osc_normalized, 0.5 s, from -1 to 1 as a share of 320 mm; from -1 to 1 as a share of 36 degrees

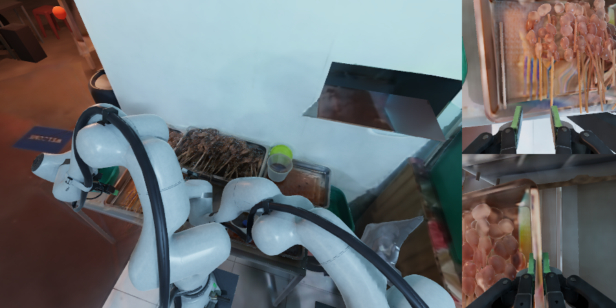R 380 504 38, 47 29 -83, 5 -95 -31, 12. L 238 782 132, 31 -23 -92, 0 -97 24, 40. Camera -154 82 1055, 63 19 -75, 29 -96 0

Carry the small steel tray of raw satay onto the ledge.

[-0.036, -0.098, 0.052, -0.055, 0.007, -0.015, 1.00, 0.001, 0.001, 0.002, 0.000, 0.000, 0.000, 0.09]
